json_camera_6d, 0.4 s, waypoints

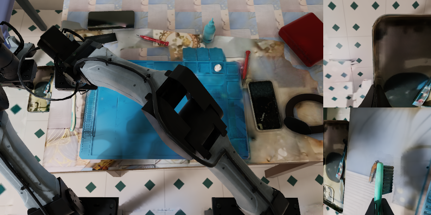R -249 -68 760, -42 12 90, 90 1 43, 6. L -387 -64 801, 5 40 92, 100 -4 -3, 2. Camera 717, 0 -37 -93
{"right": {"position": [-0.249, -0.068, 0.760], "rotation": [-0.042, -0.993, 0.114, 0.904, 0.011, 0.426], "gripper": 0.006}, "left": {"position": [-0.387, -0.064, 0.801], "rotation": [-0.025, -0.916, 0.400, 0.999, -0.042, -0.032], "gripper": 0.002}}

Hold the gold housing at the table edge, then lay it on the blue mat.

{"right": {"position": [-0.248, -0.067, 0.760], "rotation": [-0.042, -0.992, 0.115, 0.905, 0.011, 0.425], "gripper": 0.000}, "left": {"position": [-0.384, -0.067, 0.803], "rotation": [-0.027, -0.918, 0.395, 0.999, -0.038, -0.020], "gripper": 0.000}}
